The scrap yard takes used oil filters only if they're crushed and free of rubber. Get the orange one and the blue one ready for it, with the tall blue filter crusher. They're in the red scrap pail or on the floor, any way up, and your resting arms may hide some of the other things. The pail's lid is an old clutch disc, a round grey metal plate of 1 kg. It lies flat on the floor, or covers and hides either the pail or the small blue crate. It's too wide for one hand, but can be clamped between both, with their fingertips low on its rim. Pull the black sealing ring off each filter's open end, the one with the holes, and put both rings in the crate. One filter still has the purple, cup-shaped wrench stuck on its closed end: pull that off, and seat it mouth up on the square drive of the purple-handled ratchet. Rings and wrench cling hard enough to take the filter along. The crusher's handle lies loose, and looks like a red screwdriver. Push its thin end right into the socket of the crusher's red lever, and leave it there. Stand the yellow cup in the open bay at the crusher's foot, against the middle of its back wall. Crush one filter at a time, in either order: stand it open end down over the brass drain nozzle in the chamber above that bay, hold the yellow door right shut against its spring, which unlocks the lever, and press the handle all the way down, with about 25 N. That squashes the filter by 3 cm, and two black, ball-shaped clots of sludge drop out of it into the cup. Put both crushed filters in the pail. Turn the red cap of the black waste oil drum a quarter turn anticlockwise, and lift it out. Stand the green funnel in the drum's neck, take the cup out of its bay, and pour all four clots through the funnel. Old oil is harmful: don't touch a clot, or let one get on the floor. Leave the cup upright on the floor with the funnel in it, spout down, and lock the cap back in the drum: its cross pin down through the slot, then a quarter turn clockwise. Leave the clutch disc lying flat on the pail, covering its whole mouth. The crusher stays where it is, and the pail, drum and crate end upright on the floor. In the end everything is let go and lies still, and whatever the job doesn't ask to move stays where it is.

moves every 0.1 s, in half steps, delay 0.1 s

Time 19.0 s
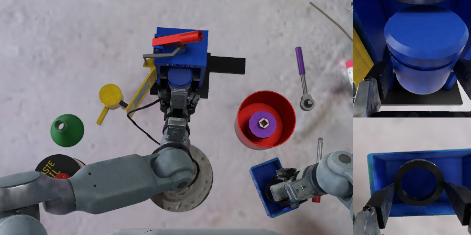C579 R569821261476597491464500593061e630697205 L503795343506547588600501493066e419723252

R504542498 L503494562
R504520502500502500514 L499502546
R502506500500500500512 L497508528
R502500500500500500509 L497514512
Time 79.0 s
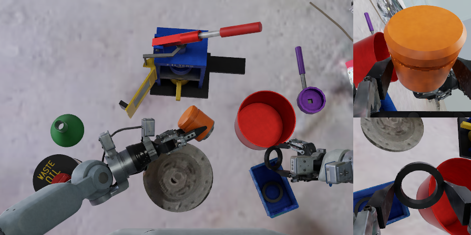C579 R563791279445582512489479597061e645662225 L513770301589512543529411465066e389707222

R511558458486478465490 L415482481541506546490
R514560460486478465490 L415484479540508548490
R510552465489482471490 L416484483540506548490
R509544471491484475490e483552512 L416482483539506546490
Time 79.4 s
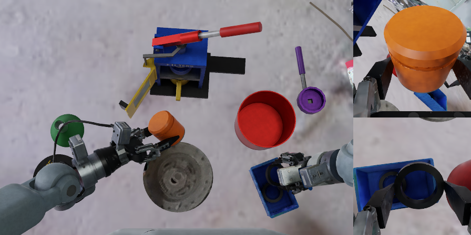C579 R566803270466594495471494595061e643671228 L493768298583530546554442440066e375687221

R510530481494490483490e489538505 L417486479539506546490
R503520490497496490490 L413486482540506548490
R508510497499498494490 L425488480535506542490
R502504500 L434490483530504537490
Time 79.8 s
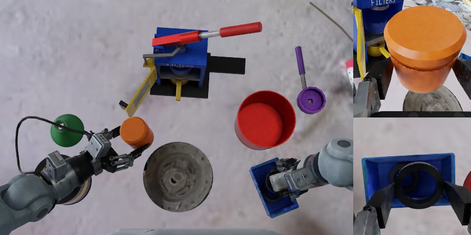C579 R567808266475596491465500594061e641677230 L475766295573543553564484425066e368669221

R504502504 L456494487521502524490
R504500504 L475494489512502513490
R504500504 L489496493505502506490
R502500504 L496498498
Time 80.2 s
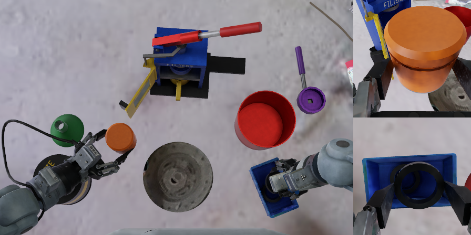C579 R567808266475596491465500594061e641677230 L468766293568547556564499423066e367661221

hold
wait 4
R500518500
R500534500
R499556494
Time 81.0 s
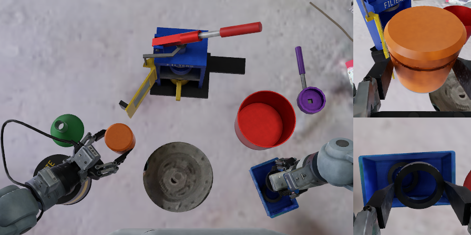C579 R567811268475597492465499594061e640679231 L468765293568547557564500423066e366660221

R501570492
R501560492
R503542494
R502520496498500498514
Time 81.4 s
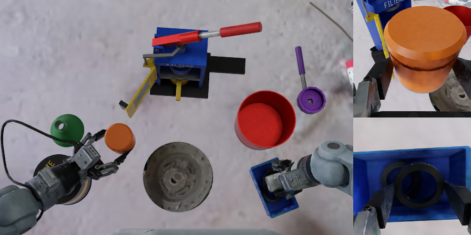C579 R568822267475597491465499594061e637685232 L468765293568547557564500423066e366660221

R499506494498500500512
R498500496500500500509
hold
hold
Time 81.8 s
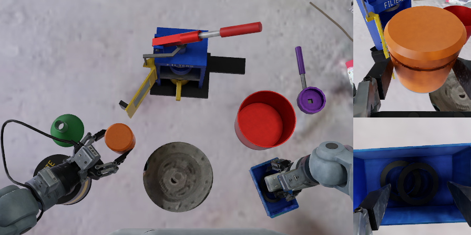C579 R568823267476597491465500594071e637687233 L468765293568547557564500423066e366660221

hold
hold
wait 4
R500486500
R500472500
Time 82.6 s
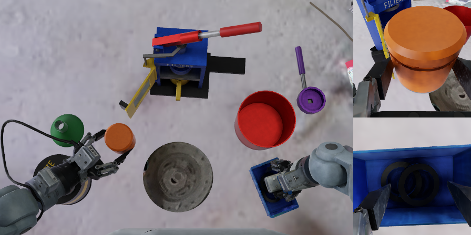C579 R568822266476597491465500594071e638685232 L468765293568547557564500423066e366660221

R498440504500500502506
R495412511500502502506
R478412533510520513500
R455424549517536524500
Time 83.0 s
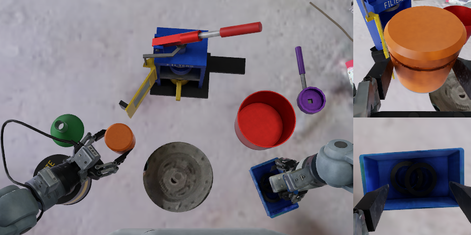C579 R566808269471596495472497596077e641677229 L468765293568547557564500423066e366660221

R457442547517542524500
R455450549515544524500
R454458552515544524500
R456464555517546524500
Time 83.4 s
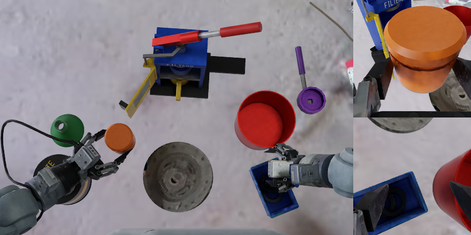C579 R557797281456588519507482598077e643671225 L468765293568547557564500423066e366660221

R452474556515548524500
R452480558513546525500
R445484563515546524500
R445488565515548524500e473576477
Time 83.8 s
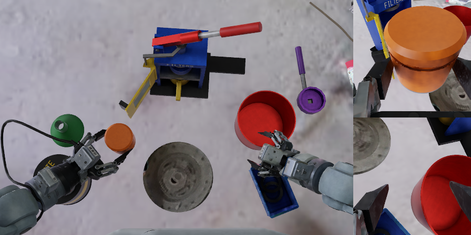C579 R548791295454576546544475586077e641678222 L468765293568547557564500423066e366660221

R439496561513550525500e461598472
R441504565513552523500
R435510566513550523500
R433514568511550523500
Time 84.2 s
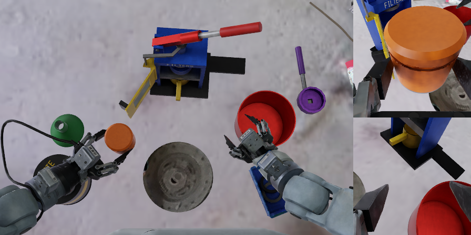C579 R536791307461564566573477564077e632695219 L468765293568547557564500423066e366660221

R427518569511552523500
R423520569511552523500
R414526562508552521500
R414528562508552519500e317602486
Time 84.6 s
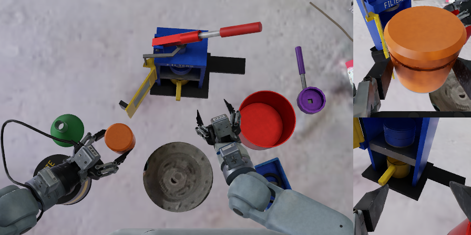C579 R519793323484551584596489525077e604722216 L468765293568547557564500423066e366660221

R416526554506546517500e320576496
R429530544504542516500
R451524534503530510500
R468516524502518504500
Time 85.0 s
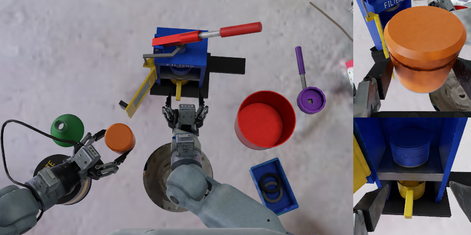C579 R502797332503547588600501497077e575735216 L468765293568547557564500423066e366660221

R493510513500508500500e479504525
R499504506e502500520
R503498506
R498498504
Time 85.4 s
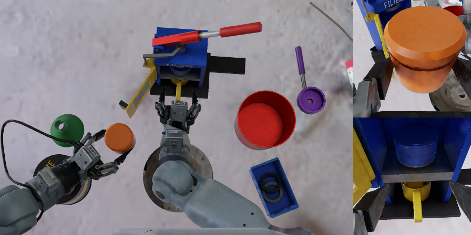C579 R502799333506547588600500493077e569736219 L468765293568547557564500423066e366660221

hold
hold
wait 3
R503500528
R505500558
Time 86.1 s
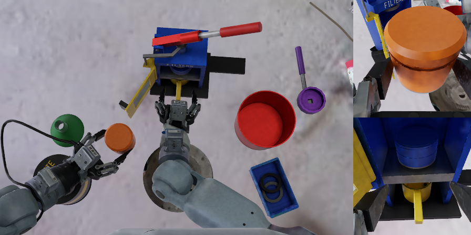C579 R502799335506547588600501493077e569736221 L468765293568547557564500423066e366660221

R508496572
R508496568502500500500e501496558
R507500562e503494562
R507496566
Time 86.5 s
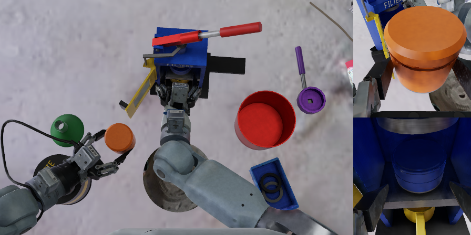C579 R503798349506547588600501493077e567736229 L468765293568547557564500423066e366660221

R504498538502500498460
R501498512502500498460
R500502498500500500460e512496519
R500502500500500500460e517494524
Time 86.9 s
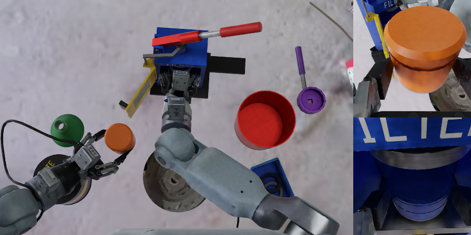C579 R503798353506546589600501492067e568735235 L468765293568547557564500423066e366660221

R498488500500498498460
R500474500
R498476486
R497486474
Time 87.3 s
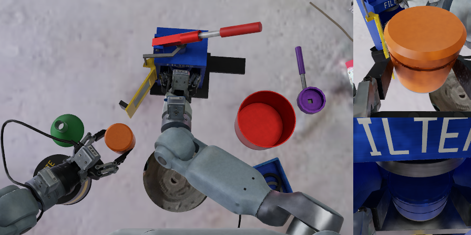C579 R504795353506546588600500493067e570734236 L468765293568547557564500423066e366660221

R494496446e525498489
R492494428e530498481
R487492423
R485492423
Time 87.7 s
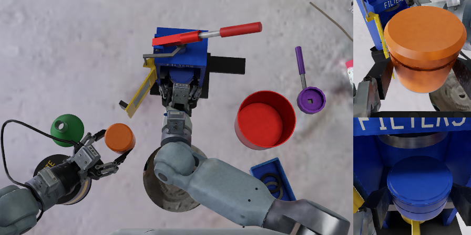C579 R503795340507546588600500493067e574734232 L468765293568547557564500423066e366660221

R492494447
R494496464
R498494486
R497496494
